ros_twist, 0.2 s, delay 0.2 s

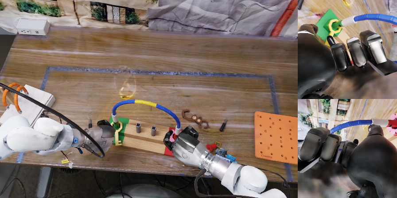R 408 -104 192, 82 14 -56, -7 -94 -33, 40, tips -3 -137 245, -3 -188 246, 9 -146 145, 33 -145 138, 48 -147 128. L 409 181 135, 67 24 -70, 11 -97 -23, 28, tips -37 150 231, -36 186 231, -13 155 133, 7 158 128, 24 168 121. Camera -8 -32 1105, 51 4 -86, 8 -100 0

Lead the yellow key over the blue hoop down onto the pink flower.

right_twist: {linear: {x: -0.039, y: 0.105, z: -0.056}, angular: {x: -0.19, y: -0.36, z: 0.14}}
right_gripper: {position: 0.043}
right_thumb: {thumb_x: 0.000, thumb_y: 0.000, thumb_z: 0.000}
right_index: {index_x: 0.000, index_y: 0.000, index_z: 0.000}
right_middle: {middle_x: 0.000, middle_y: 0.000, middle_z: 0.000}
right_ring: {ring_x: 0.000, ring_y: 0.000, ring_z: 0.000}
right_little: {little_x: 0.000, little_y: 0.000, little_z: 0.000}
left_twist: {linear: {x: 0.057, y: 0.142, z: 0.010}, angular: {x: -0.25, y: 0.30, z: 0.14}}
left_gripper: {position: 0.031}
left_thumb: {thumb_x: 0.000, thumb_y: 0.000, thumb_z: 0.000}
left_index: {index_x: 0.000, index_y: 0.000, index_z: 0.000}
left_middle: {middle_x: 0.000, middle_y: 0.000, middle_z: 0.000}
left_ring: {ring_x: 0.000, ring_y: 0.000, ring_z: 0.000}
left_little: {little_x: 0.000, little_y: 0.000, little_z: 0.000}
